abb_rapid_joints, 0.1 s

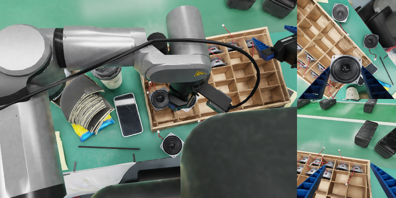R joints -2 -28 -23 -125 132 -73 75, 431 -312 226, 75 23 -62, 29 -96 -1, 101. L joints -93 31 -77 -101 -87 -75 -52, 278 -46 198, -11 -14 -98, -81 59 1, 66. Camera 122 70 873, 23 -2 -97, -9 -100 0
T_ROB_R: MoveAbsJ [-1.7,-28.3,-23.2,-125.3,131.6,-73.4,74.7], vmax, fine, tool0;
T_ROB_R: g_MoveTo 101.0;
T_ROB_L: MoveAbsJ [-92.8,31.5,-76.5,-100.8,-86.9,-75.4,-52.2], vmax, fine, tool0;
T_ROB_L: g_MoveTo 65.7;

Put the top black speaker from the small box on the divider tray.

T_ROB_L: MoveAbsJ [-93.5,29.1,-76.6,-98.4,-86.8,-75.6,-52.1], vmax, fine, tool0;
T_ROB_L: g_MoveTo 50.7;
